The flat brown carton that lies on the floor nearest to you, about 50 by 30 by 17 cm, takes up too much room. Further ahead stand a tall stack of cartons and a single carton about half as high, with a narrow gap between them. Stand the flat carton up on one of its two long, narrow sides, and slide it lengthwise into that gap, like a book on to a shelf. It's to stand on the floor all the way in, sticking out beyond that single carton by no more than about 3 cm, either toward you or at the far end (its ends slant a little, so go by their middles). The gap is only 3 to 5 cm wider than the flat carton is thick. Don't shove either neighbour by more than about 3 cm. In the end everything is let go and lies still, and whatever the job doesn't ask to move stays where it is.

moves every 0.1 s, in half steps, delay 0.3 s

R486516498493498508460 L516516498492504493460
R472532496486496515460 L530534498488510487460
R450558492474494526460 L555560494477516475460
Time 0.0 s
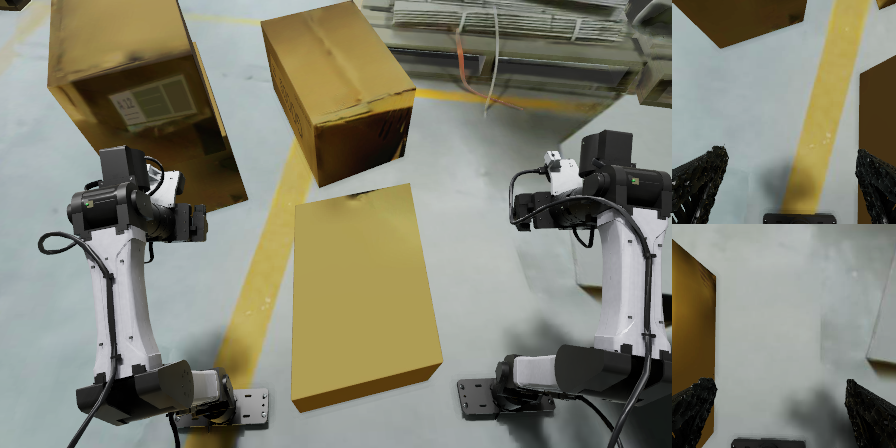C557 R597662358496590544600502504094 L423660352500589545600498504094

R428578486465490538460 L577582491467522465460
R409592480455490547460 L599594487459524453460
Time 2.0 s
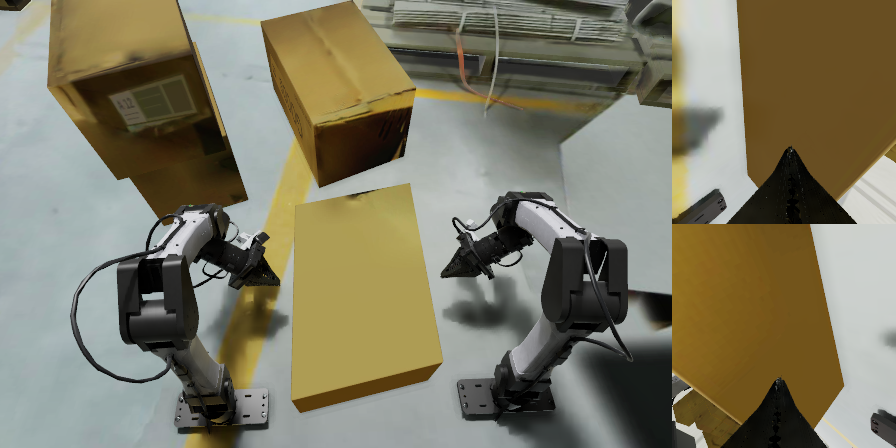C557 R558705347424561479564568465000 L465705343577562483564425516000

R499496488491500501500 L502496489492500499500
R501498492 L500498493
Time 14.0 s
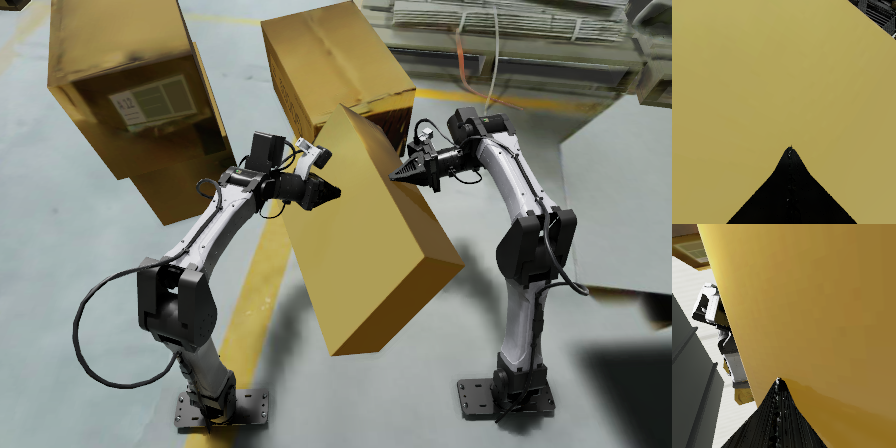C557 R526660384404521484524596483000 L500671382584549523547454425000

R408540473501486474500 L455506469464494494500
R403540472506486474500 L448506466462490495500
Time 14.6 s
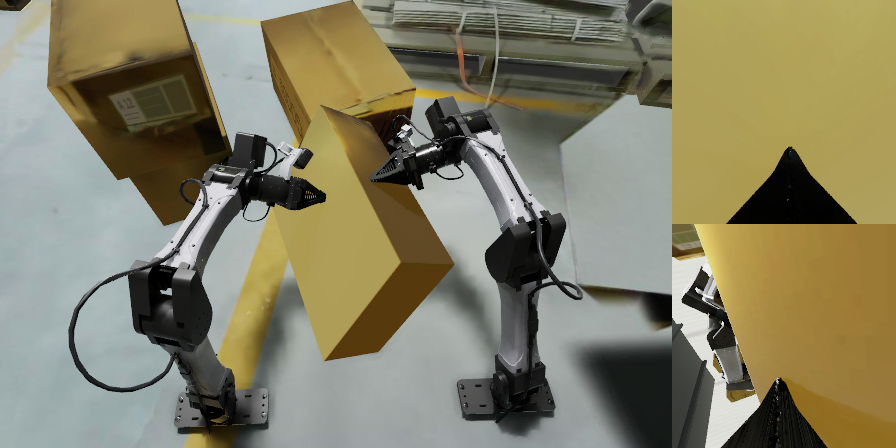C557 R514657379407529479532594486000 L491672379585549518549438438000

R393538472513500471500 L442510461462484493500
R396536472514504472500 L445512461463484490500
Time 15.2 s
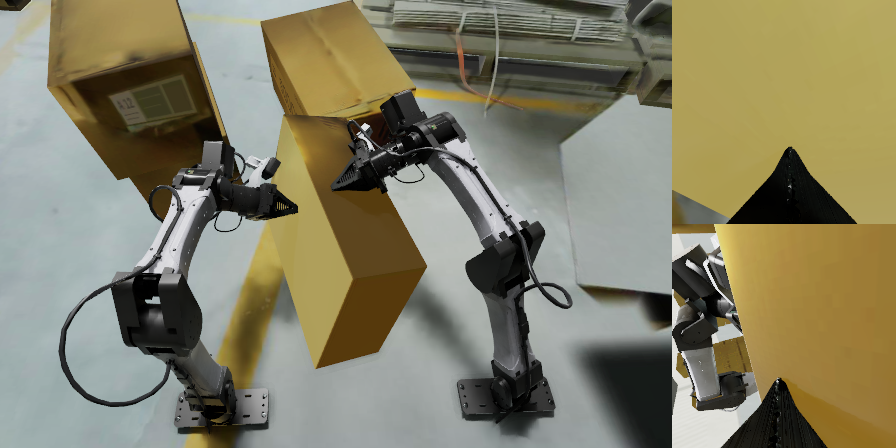C557 R494655372412543480544590499000 L475675373582554518556425465000

R426500487527508493500 L473502470475488489500
R437494492530506498500 L479500471476490488500
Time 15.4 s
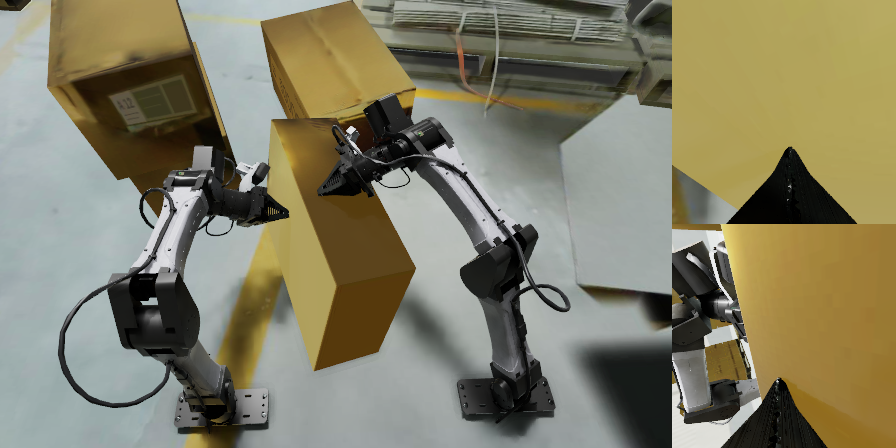C557 R487656369414548482548588502000 L471678372581555518558422475000

R444484501537504503500 L482498471478490486500
R446476504539502506500 L486496473478492486500
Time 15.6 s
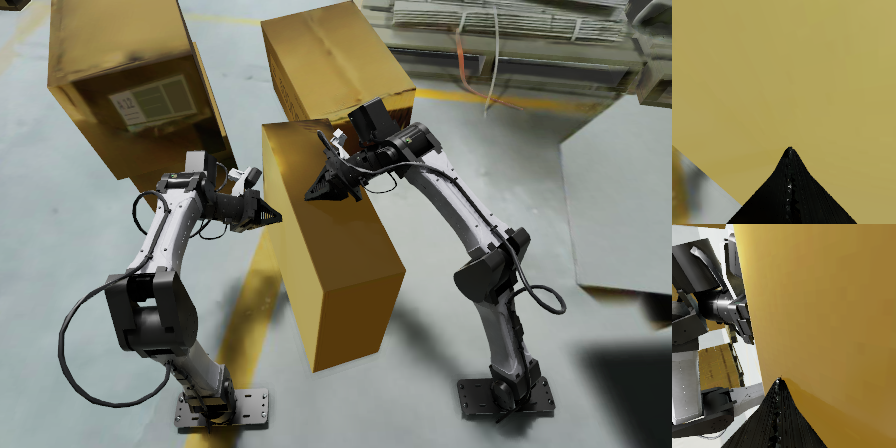C557 R481656366415551485551586506000 L467679370581556518559421484000

R449468508543500511500 L487496472479492485500
R462466513543498511500 L492494476482494486500
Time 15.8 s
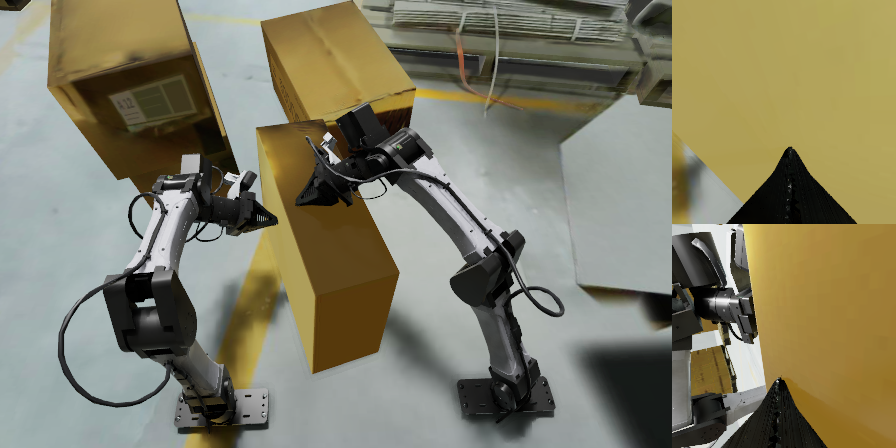C557 R477657364416554487553584509000 L465681370580557518559420489000

R473466514543498508500 L496492478484494485500
R485468516542498507500 L497490480486496488500
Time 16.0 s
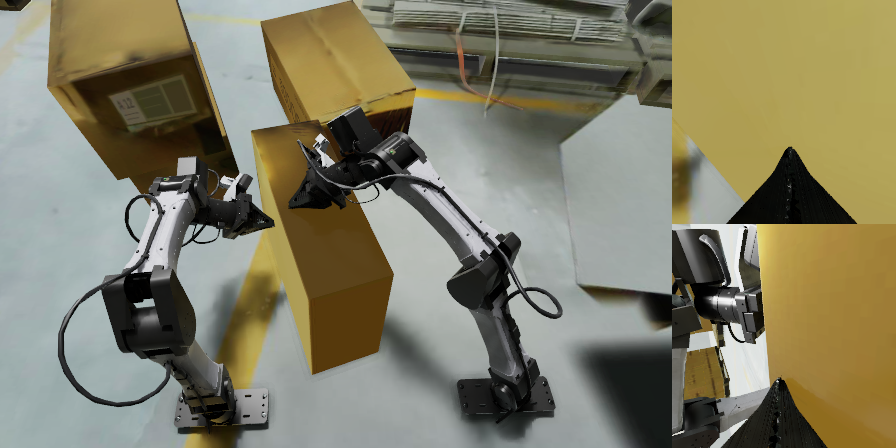C557 R474657363417554490553584514000 L463682369579558518560420494000

R486472515541496505500 L499490481486496488500
R488478511540494503500 L496492481487496489500
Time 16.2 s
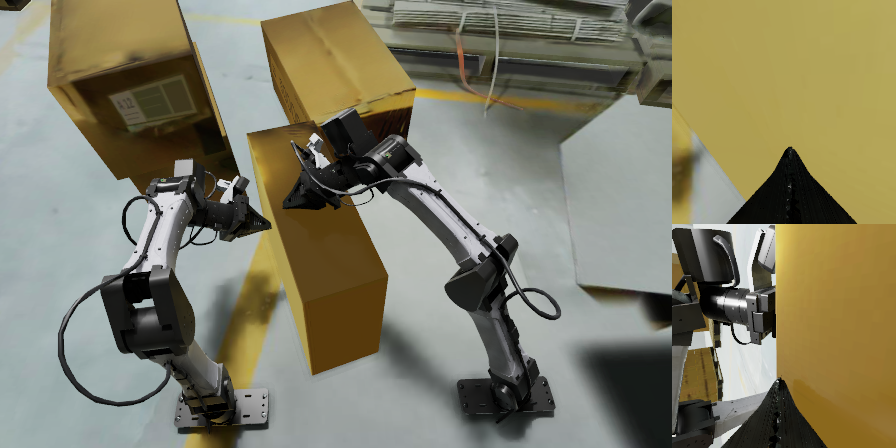C557 R472656363416554493552583519000 L461683368579559518560420498000

R487476509538494505500 L494492482487494489500
R488480507537494503500 L486488481486492491500
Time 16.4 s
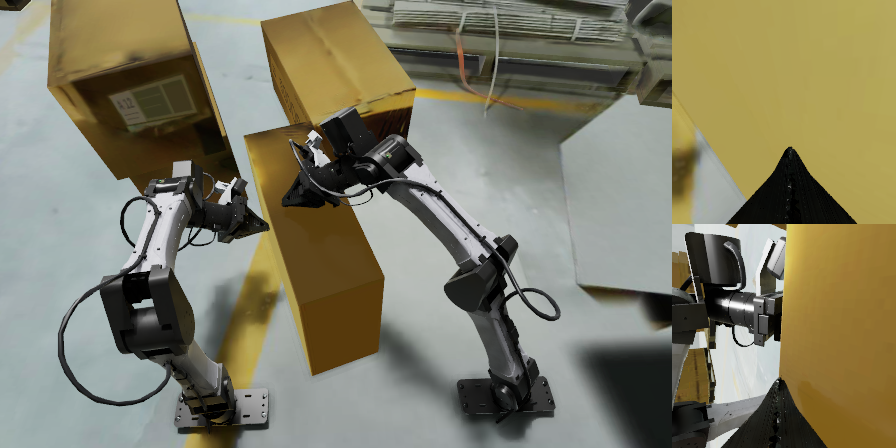C557 R471655363416555496552582525000 L460684368577560518561421500000

R489478505535494504500 L478484476484488492500
R489476505531494505500 L484482477486490491500
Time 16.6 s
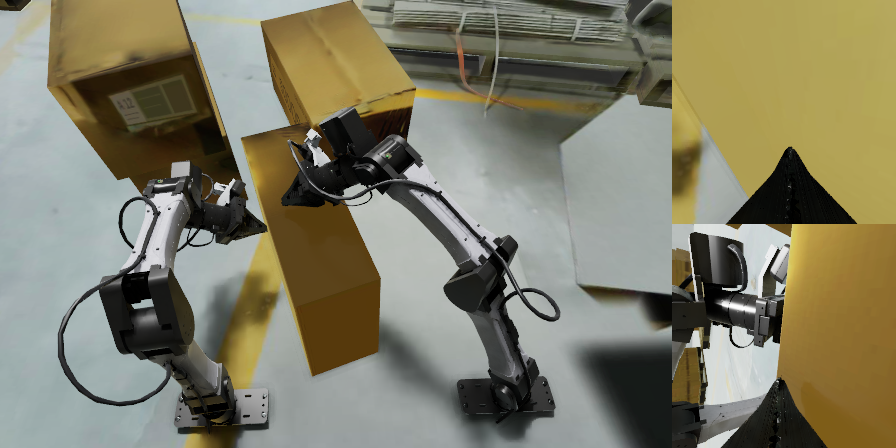C557 R471655364417555498552580530000 L458685368576563518563423503000

R492476506524496505500 L489482478489492491500
R492474506522498506500 L497482475489496491500
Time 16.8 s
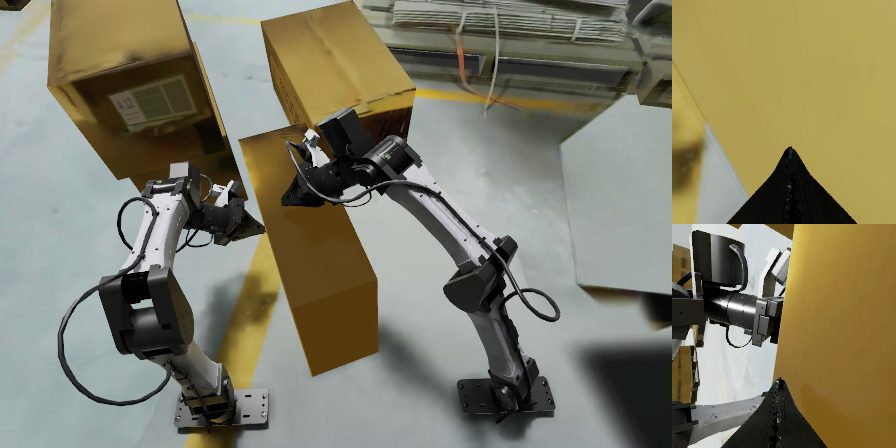C557 R471655364417556499553578534000 L457686367575563518564423505000

R492474506519498506500 L500482476489496491500
R491474504518498507500 L500482476489496491500
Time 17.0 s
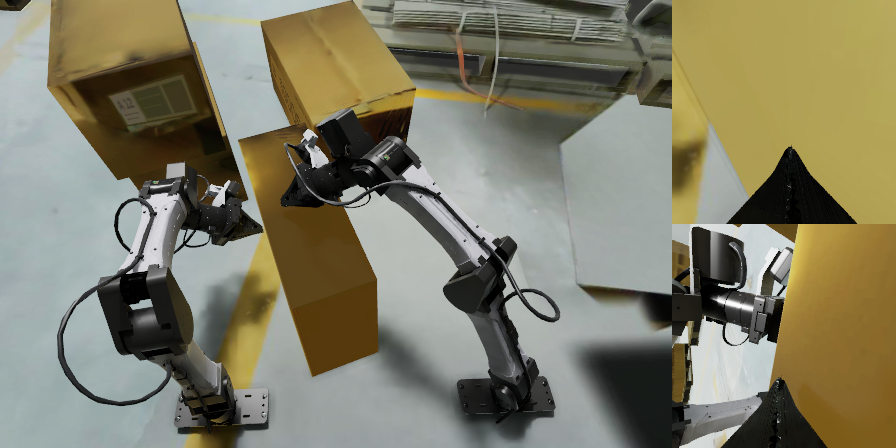C557 R471656364418557500553576537000 L456686368575563520563423506000

R492474503515498507500 L500482476489498491500
R492478503512500506500 L501482474491498491500
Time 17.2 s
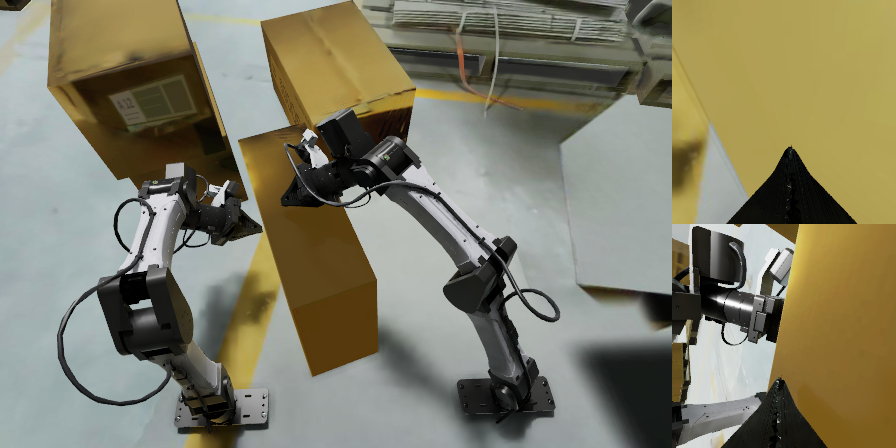C557 R471656364418557501553576539000 L456686368575563520563423507000

R497480502509500506500 L504482478491498491500
R498484501505500504500 L507482485497500492500
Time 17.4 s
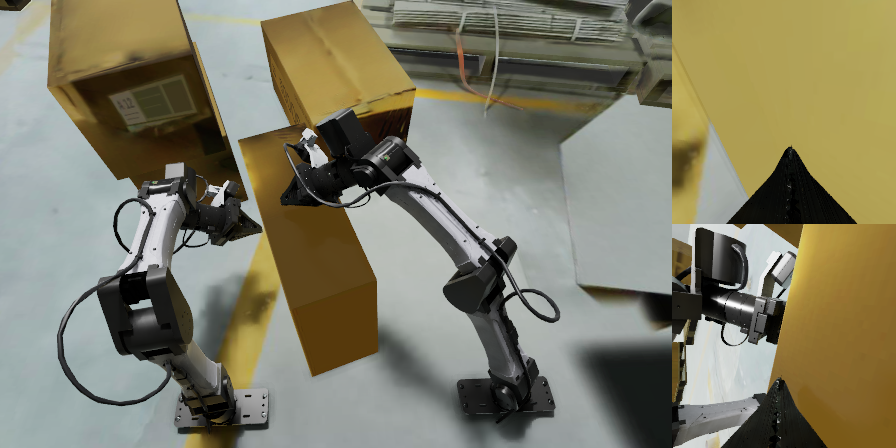C557 R470655364418557502552575541000 L455686368575563520563423508000

R502488499 L506484488
R503490498 L505486494
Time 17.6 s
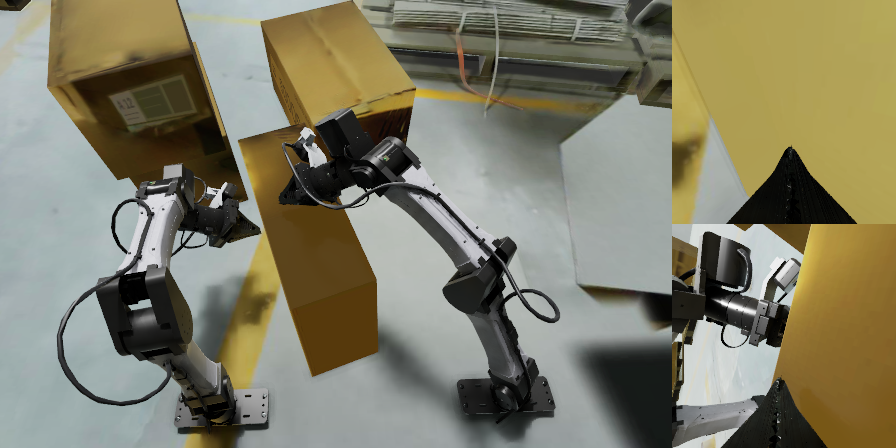C557 R470654365417556503551574543000 L455686366575563519562423511000

R503496498 L503490498
R503500498 L500496500
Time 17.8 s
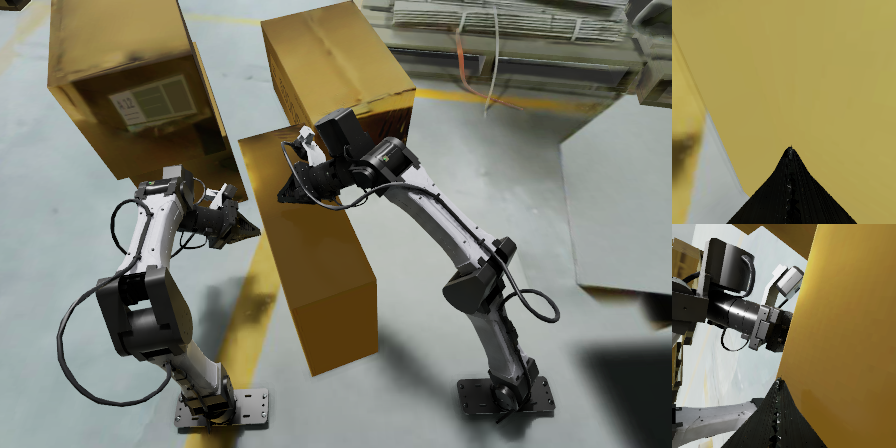C557 R469653365416555504551574545000 L455685365576562518561422512000

R503502498
R503504498
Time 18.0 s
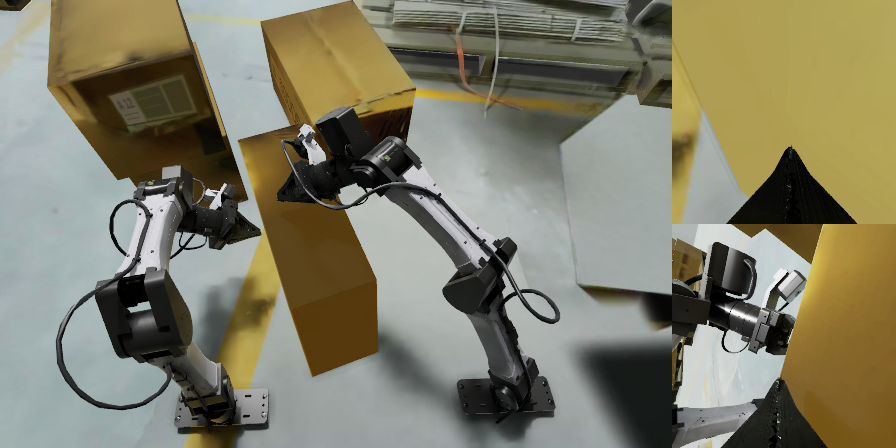C557 R469652365416554504550574545000 L456684365577561518560421512000

R503504498
R503506498
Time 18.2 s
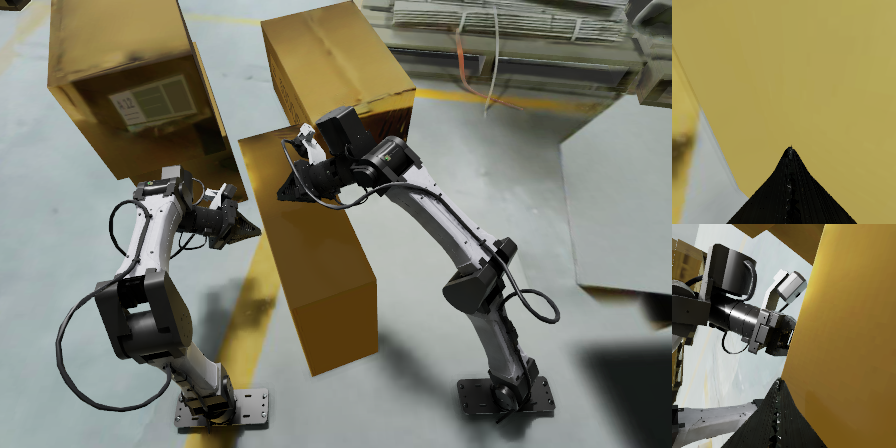C557 R469652365416554505550574545000 L456684364577561518560421512000

R503506498
R503504498
R503504498
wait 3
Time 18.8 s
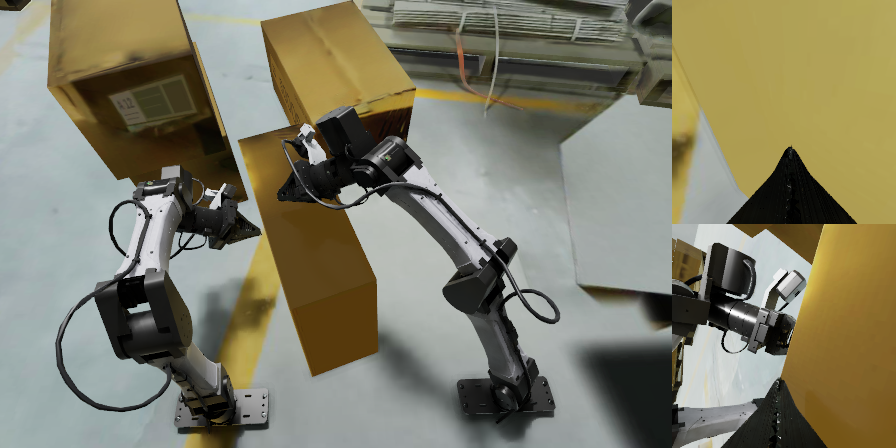C557 R470652365416554504550574545000 L456683364577561518560421512000

R509498481500496497500 L496502481496498518500
R516496461501492494500 L489502458490496537500
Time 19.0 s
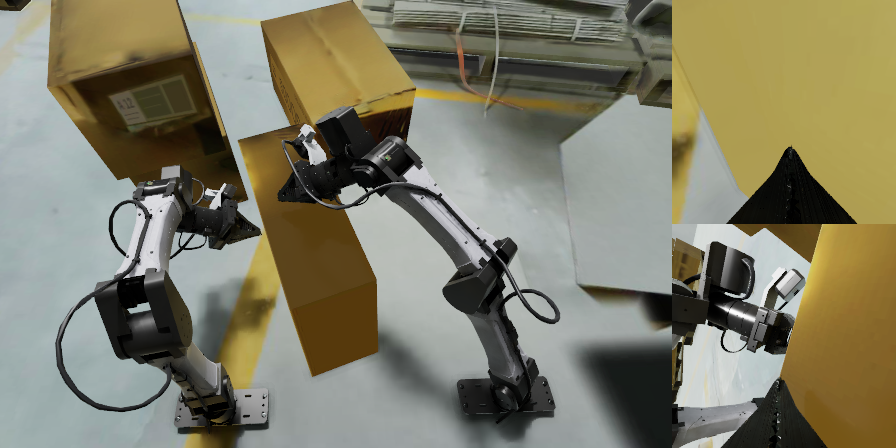C557 R470652365416555504550574545000 L456683364577561518560421512000

R533496429505486489500 L489500424488494558500
R543486402506480488500 L493500396483494572500
R556482380512474489500 L503506374482498577500
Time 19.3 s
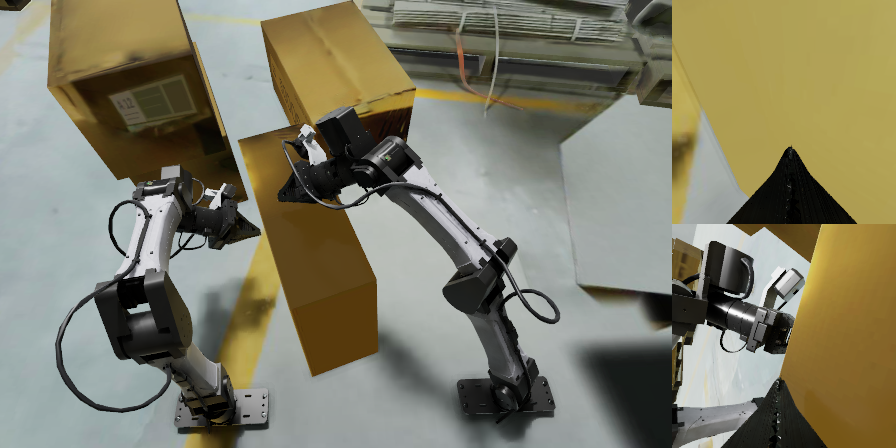C557 R470653364417555504551574545000 L455683364576563519562422512000

R563482375516472488500 L504518363483498579500
R572500371518470487500 L505526358490506574500
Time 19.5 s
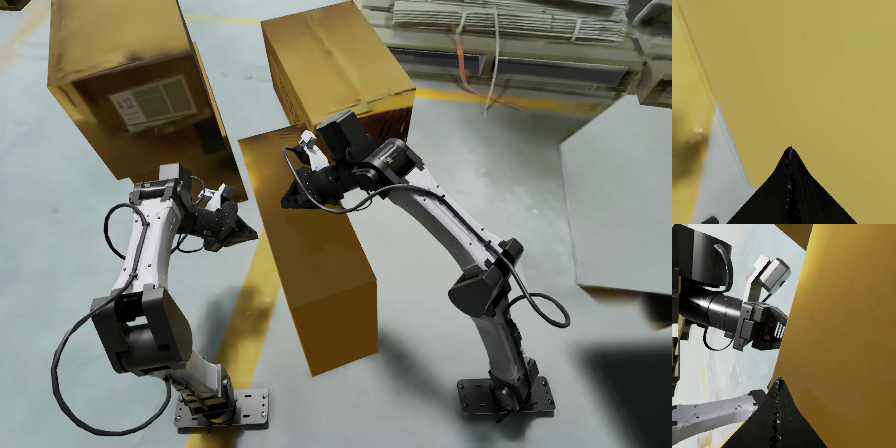C557 R472654359419558501552572546000 L455681359567572520571431510000

R575512371519468486500 L504526359496512570500
R578532376521466485500 L504522366508522559500
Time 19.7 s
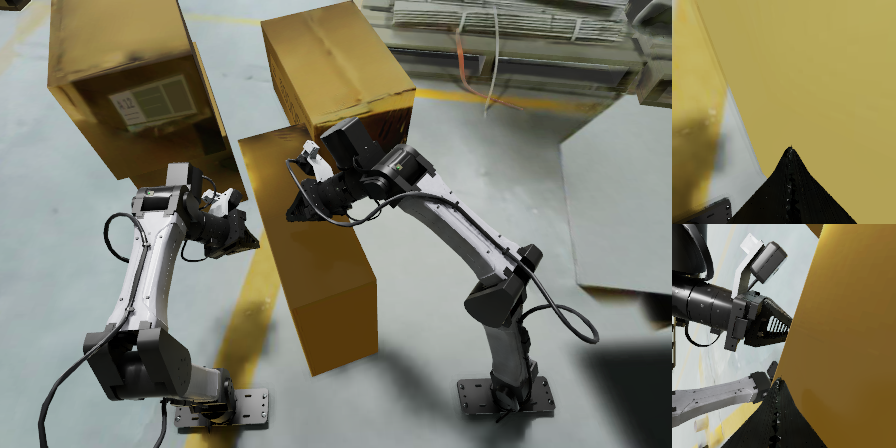C557 R476652350420560496551570551000 L458677350555581520582443507000

R579540381523466488500 L504522373517532550500
R579556395527466490500 L507524384521540536500
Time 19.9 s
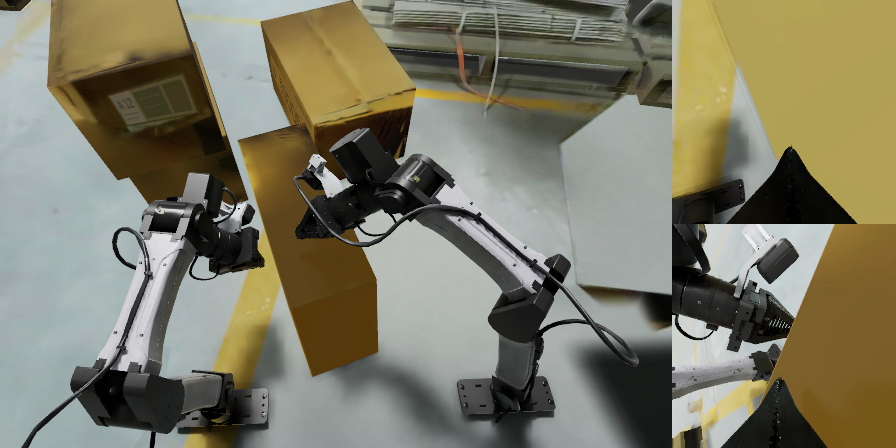C557 R482651339422563492548566557000 L462676338543589517590457500000

R578566406531468492500 L509524397523544528500
R567574432538472497500 L515526415525546521500
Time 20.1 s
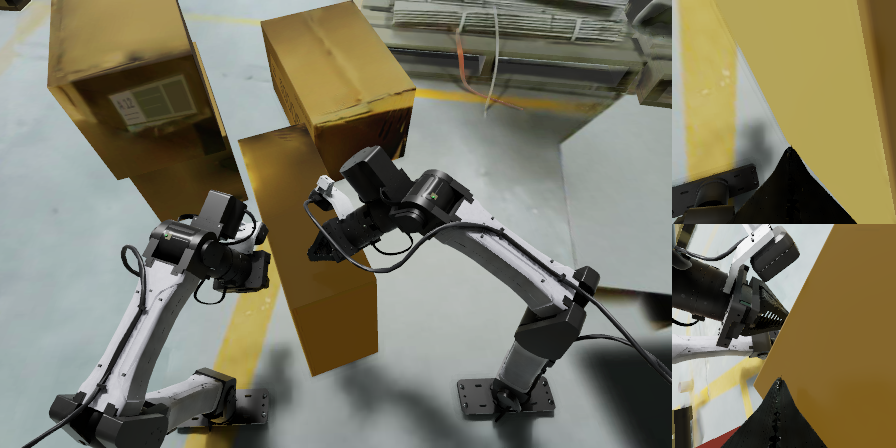C557 R488652328425566488545562564000 L466676326535592517594467487000

R555580453544474503500 L523530429528548514500
R542586477549480506500 L533536454533544511500
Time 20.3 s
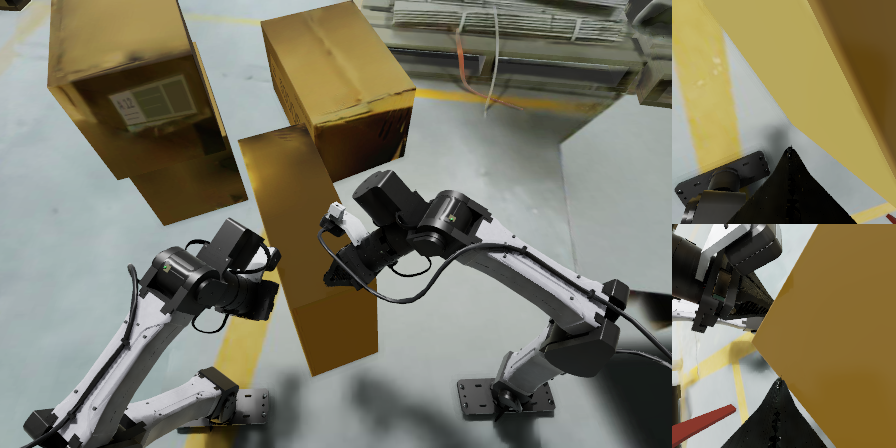C557 R496657318430569484541558571000 L469676314533593517591473469000

R534590495554484510500 L548538475539540506500
R523588511558490515500 L567544508550520501500
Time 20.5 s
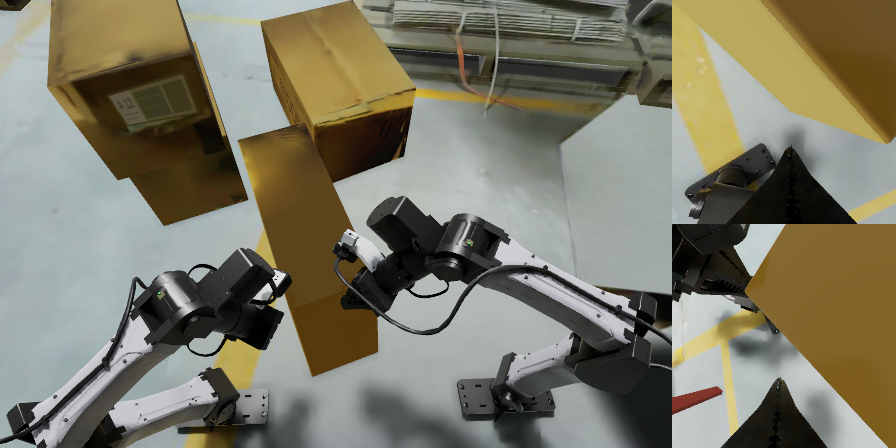C557 R503664310433572484536551578000 L471676304534593515584477450000

R515584524559494519500 L582548527556502496500
R505574534560498525500 L583554549561472488500
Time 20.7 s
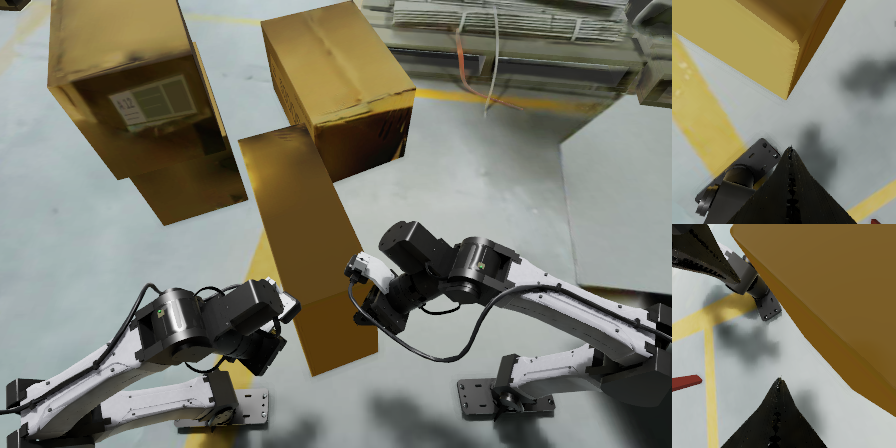C557 R509672307434574487532543584000 L473679297535593514573482434000

R498566541560502531500 L584554560562448477500
R489548543557508540500 L573548566565434463500
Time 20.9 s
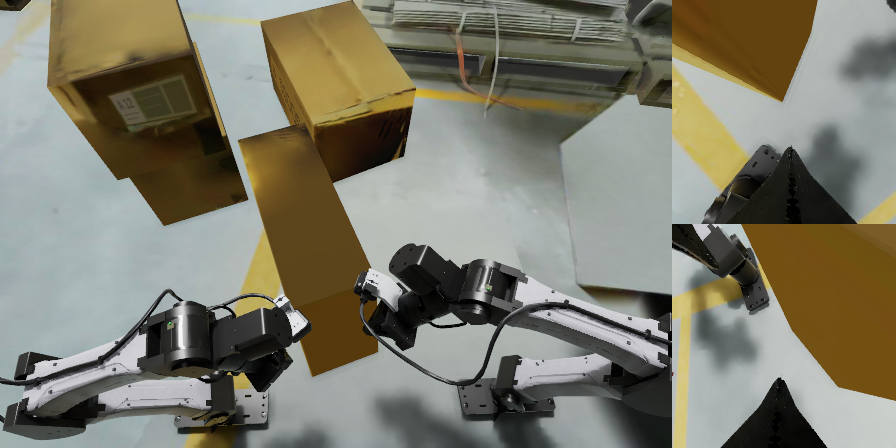C557 R513681305434575493528534590000 L476682294536592518564490424000

R485532543554514547500 L562538564566428452500
R477500536541512542500 L546512556553442454500
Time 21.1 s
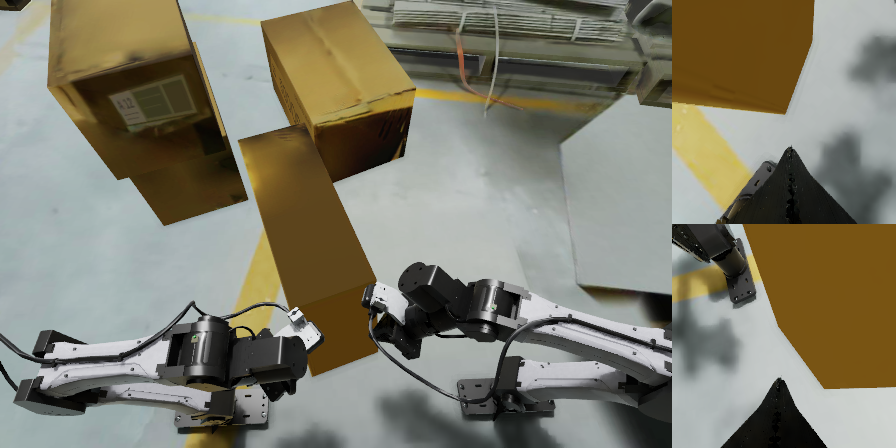C557 R516689306432573500526523594000 L481688295535589528564499424000

R474476532529510533500 L533490545538458460500
R470460527519508526500 L521476536526472468500
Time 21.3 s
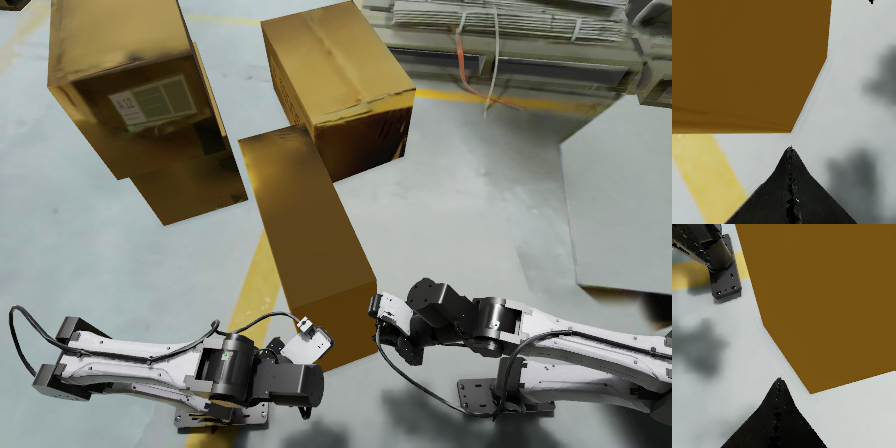C557 R517697307428569509525514596000 L485694297533584543572507431000

R479472518513504518500 L513482528520480480500
R488486511508502511500 L508490524518486487500
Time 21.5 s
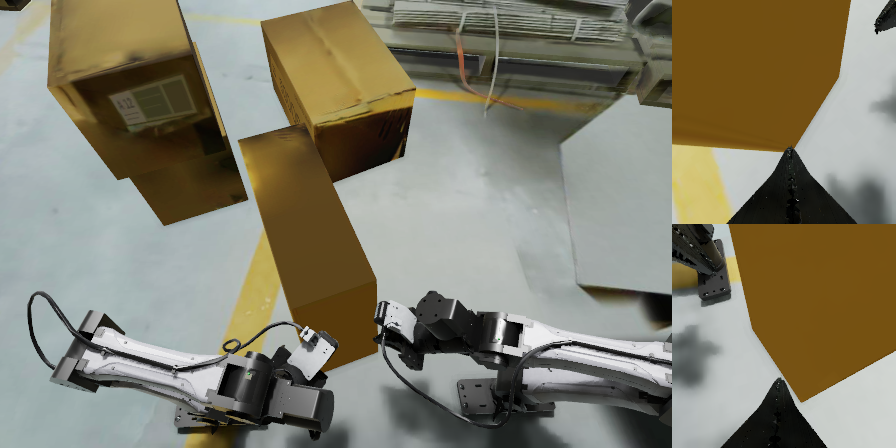C557 R517699309424563516526508596000 L488697299533577555580509440000

R491492509506502508500 L505492521517488490500
R495496506504502505500 L503496518515492494500
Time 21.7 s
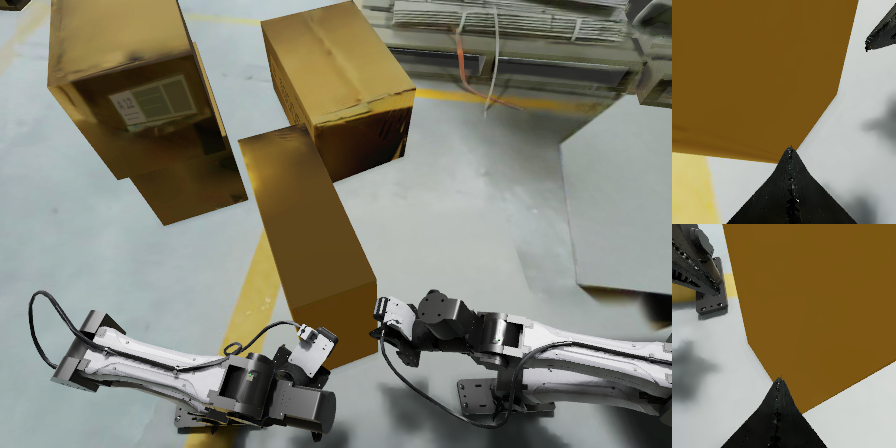C557 R515697310421558519527506596000 L489696300534573559583505444000

R496498505 L501496514513494498500
L500496510510496497500
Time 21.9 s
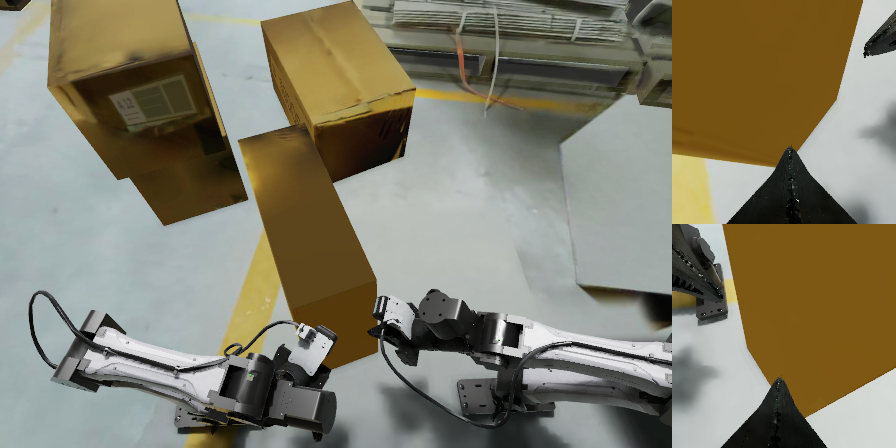C557 R515696311419556520527505596000 L490695301535572560585504447000

L500496507507498500500
R503504500 L498498504
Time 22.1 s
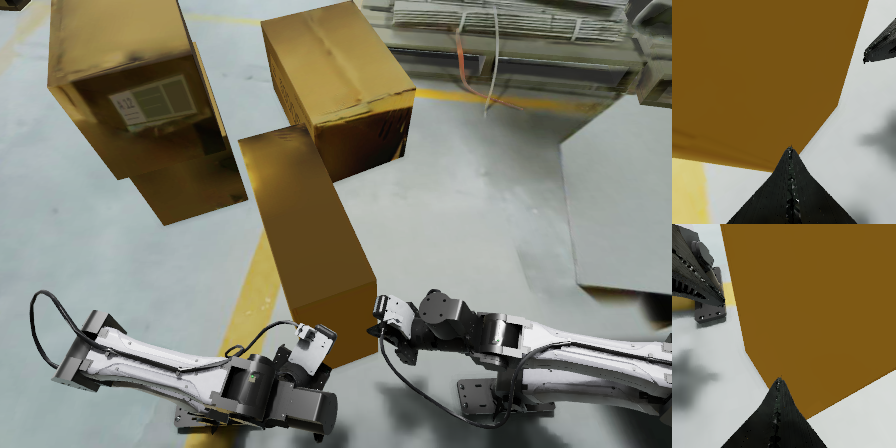C557 R514695311419554521528504596000 L490695302535569563586504449000

R503504500
R503504500
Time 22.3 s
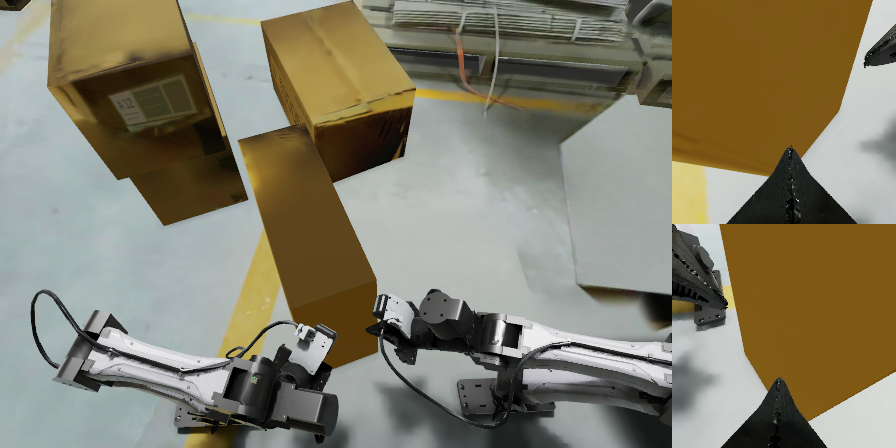C557 R514695312418553522528504596000 L490695303535567565586504450000

R502504499
R502504499
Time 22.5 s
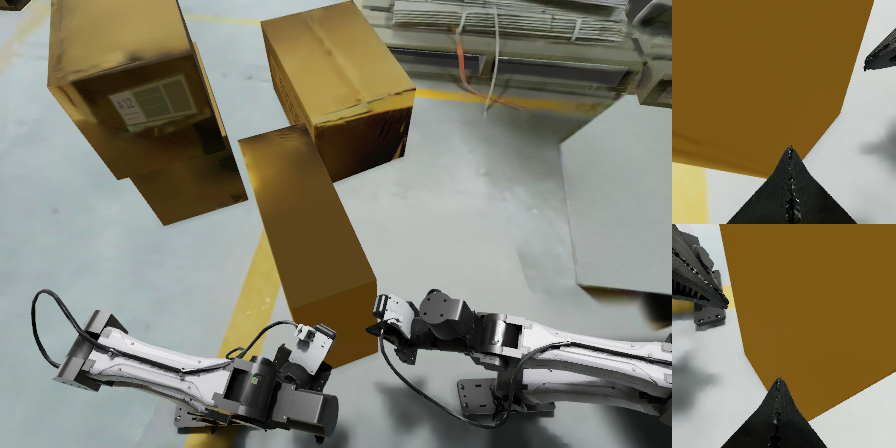C557 R514695312418553522528504596000 L490695303535566566587505450000

R502504499
R502504499
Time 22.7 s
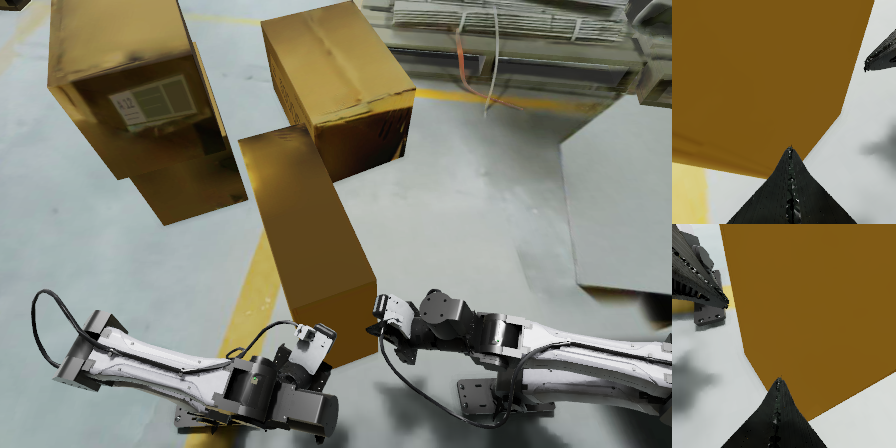C557 R514695312418553522528504596000 L490695303535566566587505450000

R502504499
R500506507503504500500 L498504507506498501500
R497508517505506504500 L495506514511494502500
R494506522508508507500 L493506520517494500500
R489498525511508512500 L494502522520492497500
R486486525512508516500 L495496521521494492500
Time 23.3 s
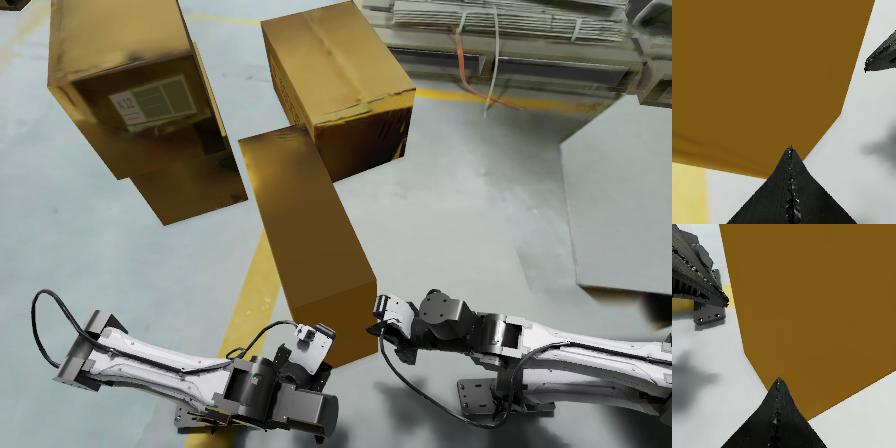C557 R514696312419554522528504596000 L490695304534566567587506450000

R486478528513508521500 L499490518522494489500
R486460532516510525500 L499484518522494486500
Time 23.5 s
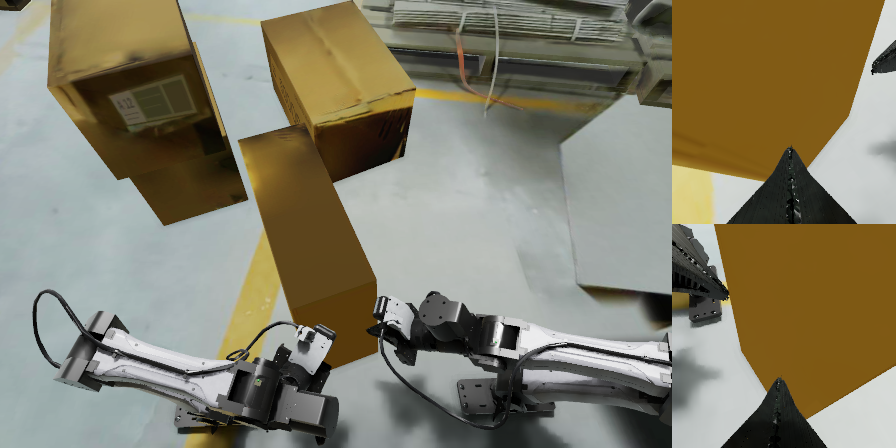C557 R514697312419554523529503596000 L489696305532564570587510452000

R484446536517510530500 L495476524522494486500
R485428538519512533500 L490468527525494487500
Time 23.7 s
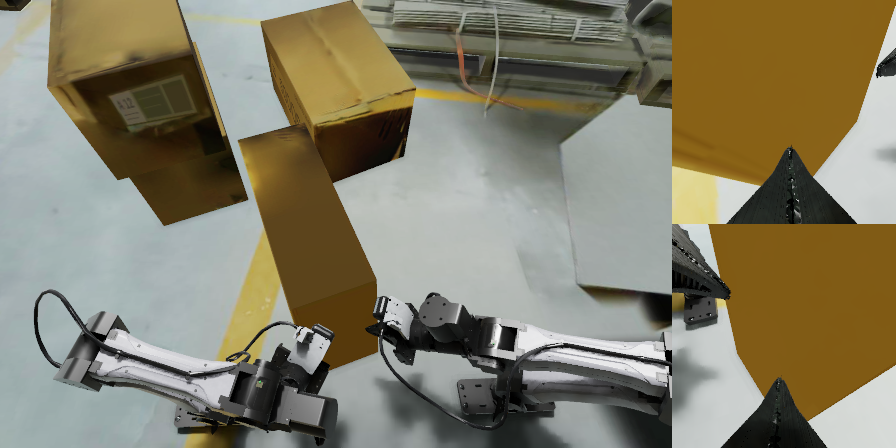C557 R514698313418551525530502595000 L488697306531560573587512453000

R486416542520512537500 L486462532526494488500
R487396549523514542500 L483454537530494490500
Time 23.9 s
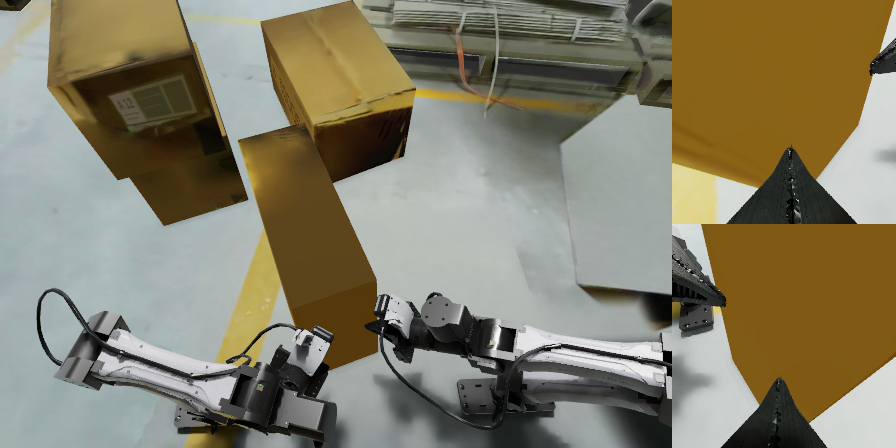C557 R513697315416547528531501595000 L488697307532557575587513453000

R487378557527516547500 L479448543532494494500
R483380565526520546500 L475452550528486494500
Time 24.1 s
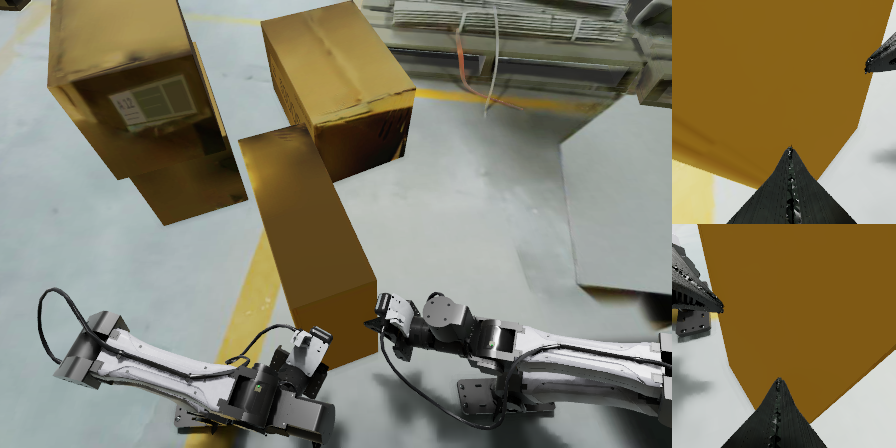C557 R513697316415545529532500595000 L488697307534555576588511453000

R480386571525520544500 L472462557521482495500
R478398583523524538500 L469470567518474494500
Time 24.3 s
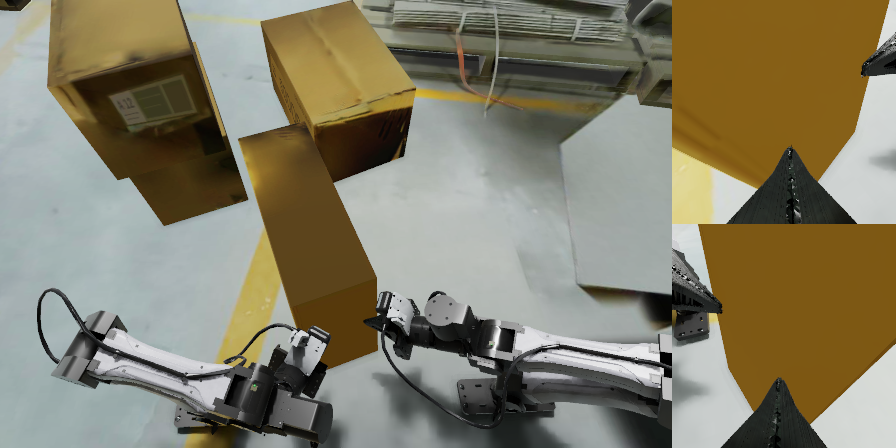C557 R513696317414542530532499595000 L488695308536552578587510453000

R473410589521524532500 L465472575517470493500
R471412596520524530500 L463472581516466491500
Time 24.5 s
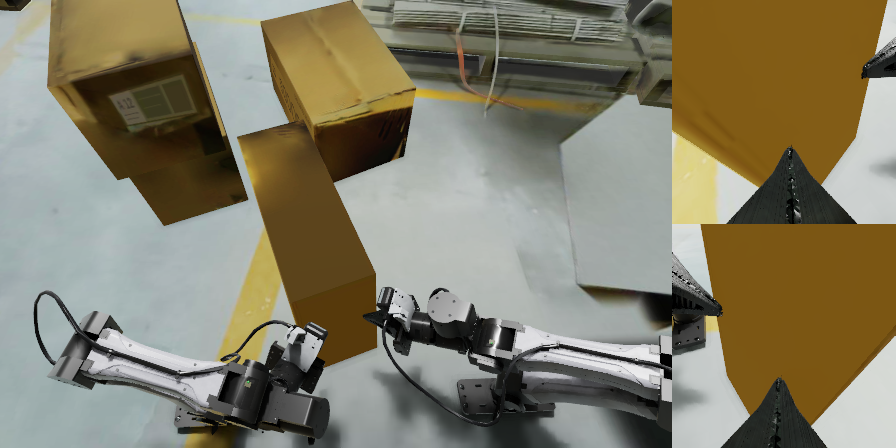C557 R512693319413537532534499594000 L487693310535549580588510454000

R468412602519524526500 L462470587515464489500
R465412612519524526500 L459470594515462489500
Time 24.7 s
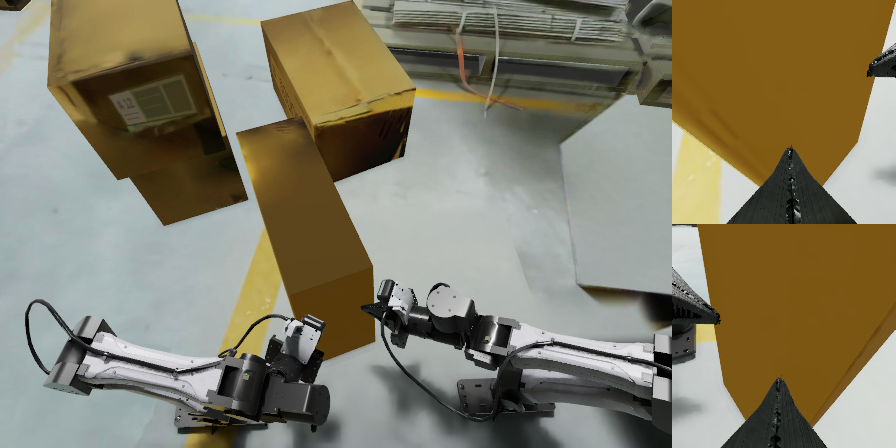C557 R511692324413534536538498593000 L486693314532548582591509459000

R464414618519524526500 L459472599513462491500
R463418623520524525500 L459472604513464491500
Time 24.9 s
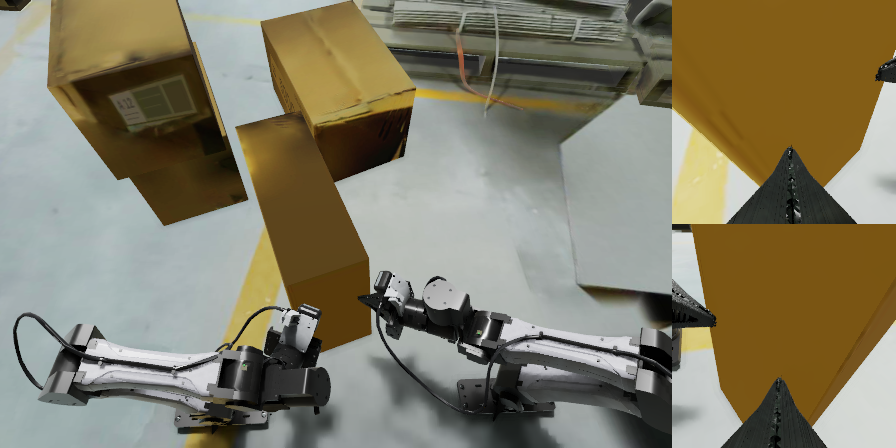C557 R509691329414532540541498591000 L484692320526547584594508466000

R463418626520524525500 L462470607512468489500
R464422630519522523500 L467470611515474489500
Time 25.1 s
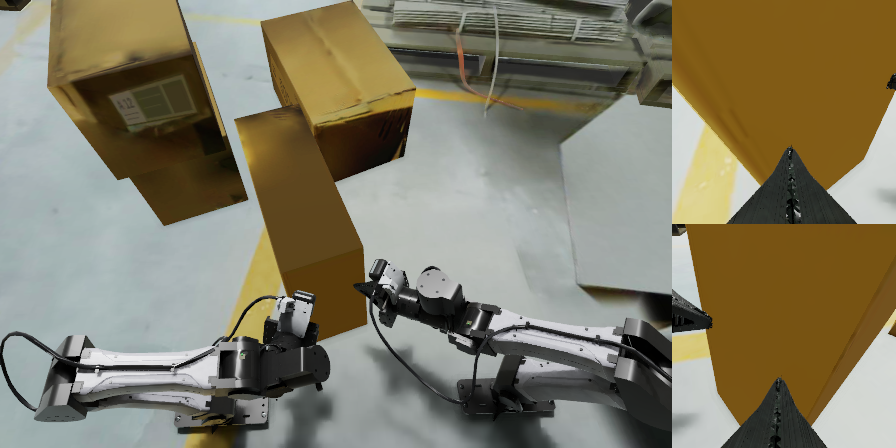C557 R507690336416530544546497589000 L481691326519545587597506476000

R465424632518522521500 L471468613515480489500
R469430634519520519500 L475466615516488488500
